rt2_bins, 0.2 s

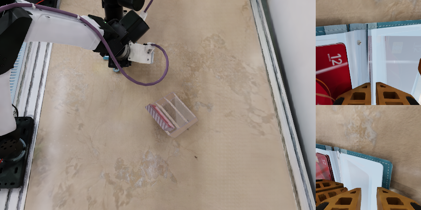R 292 10 27, 3 52 -86, -9 -85 -52, 14. L 265 69 17, -3 -29 -96, -9 -95 29, 0. Camera 382 -537 753, 2 44 -90, 100 -3 1

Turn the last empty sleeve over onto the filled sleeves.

0 128 128 128 128 127 128 219 128 129 132 128 128 128 255
